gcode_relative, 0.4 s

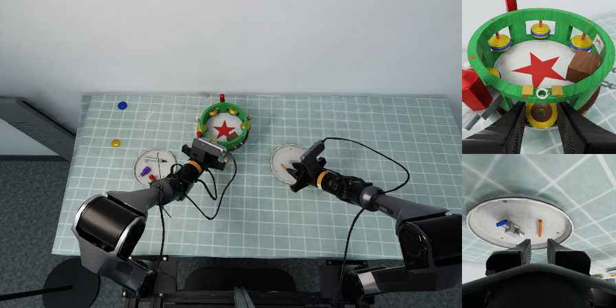R 328 -151 45, 50 47 -73, -69 72 -1, 20. L 386 114 87, 78 -37 -50, -43 -90 0, 31. Camera 36 50 851, 39 1 -92, 2 -100 0

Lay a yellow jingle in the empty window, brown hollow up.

T2 G91 G1 X-0.8 Y0.3 Z0.7 A0.0 B-0.2 C-0.1 S43.7
